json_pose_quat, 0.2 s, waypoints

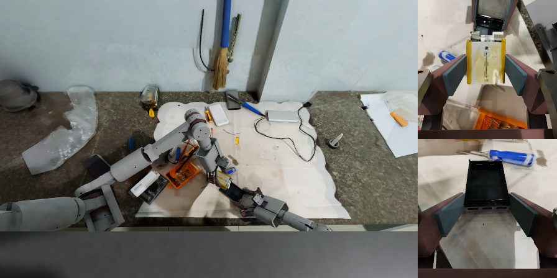R 363 -125 16, 51 57 -64, 75 -66 0, 59. L 416 -49 79, -20 -30 -93, -88 47 4, 51. Base. Head 0 56. Camera 116 1 806, 55 0 -83, 0 -100 0
{"right": {"position": [0.363, -0.125, 0.016], "rotation": [0.172, -0.826, -0.372, -0.386], "gripper": 0.059}, "left": {"position": [0.416, -0.049, 0.079], "rotation": [0.165, 0.508, -0.842, 0.078], "gripper": 0.051}, "base": [0.000, 0.000, 0.000], "head": [0.000, 0.979]}

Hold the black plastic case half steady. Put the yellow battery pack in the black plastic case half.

{"right": {"gripper": 0.017}, "left": {"position": [0.397, -0.079, 0.081], "rotation": [0.160, 0.435, -0.884, 0.068], "gripper": 0.009}, "head": [0.000, 0.977]}
